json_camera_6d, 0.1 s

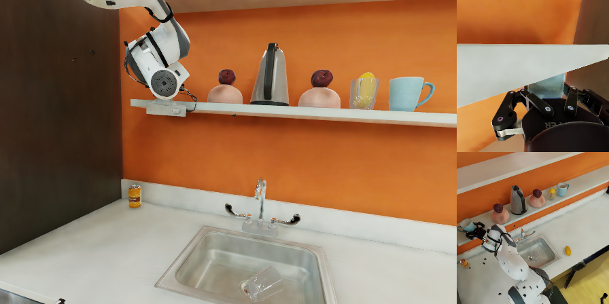R -260 -269 917, -26 -24 93, -96 -1 -27, 80. Camera 576, 5 -99 -16
{"arm": {"position": [-0.260, -0.269, 0.917], "rotation": [-0.074, 0.970, 0.233, -0.962, -0.007, -0.274], "gripper": 0.080}}

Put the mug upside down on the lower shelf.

{"arm": {"position": [-0.260, -0.269, 0.917], "rotation": [-0.074, 0.970, 0.234, -0.962, -0.007, -0.273], "gripper": 0.087}}
